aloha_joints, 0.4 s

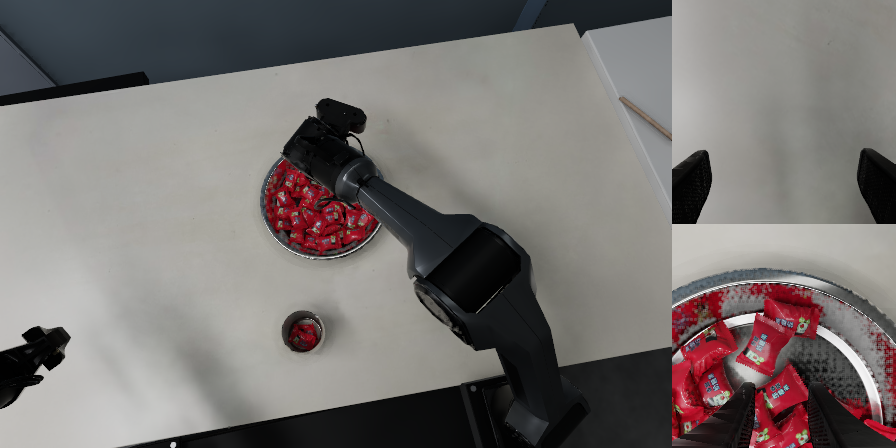R joints 32 128 -102 -17 62 70, 433 -96 65, 23 -17 -96, -54 -84 2, 30. L joints 24 54 -43 -1 60 -7, 202 367 160, 42 4 -91, 40 -90 14, 84. Camera 115 -43 760, 31 -5 -95, -18 -98 -1
[0.417, 0.939, -0.756, -0.026, 1.047, -0.128, 0.84, 0.551, 2.237, -1.781, -0.291, 1.088, 1.214, 0.30]

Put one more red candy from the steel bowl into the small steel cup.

[0.417, 0.939, -0.756, -0.026, 1.047, -0.128, 0.84, 0.528, 2.292, -1.878, -0.329, 1.145, 1.288, 0.29]
